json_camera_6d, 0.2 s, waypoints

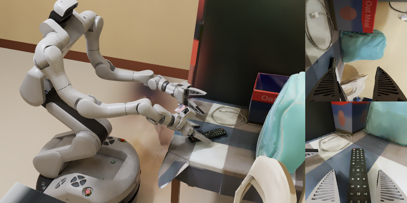R 269 172 1920, 75 34 57, 34 54 -77, 119. L 276 11 1973, 75 38 -54, 0 -82 -57, 119. Base. Camera 1252, 0 -83 -56
{"right": {"position": [0.269, 0.172, 1.920], "rotation": [0.567, -0.770, -0.292, 0.341, 0.542, -0.768], "gripper": 0.119}, "left": {"position": [0.276, 0.011, 1.973], "rotation": [0.658, -0.428, 0.620, 0.002, -0.822, -0.570], "gripper": 0.119}, "base": [0.000, 0.000, 0.000]}

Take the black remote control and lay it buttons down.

{"right": {"position": [0.269, 0.174, 1.922], "rotation": [0.569, -0.769, -0.292, 0.341, 0.544, -0.767], "gripper": 0.120}, "left": {"position": [0.275, 0.009, 1.976], "rotation": [0.654, -0.431, 0.622, 0.002, -0.821, -0.571], "gripper": 0.119}, "base": [0.000, 0.000, 0.000]}
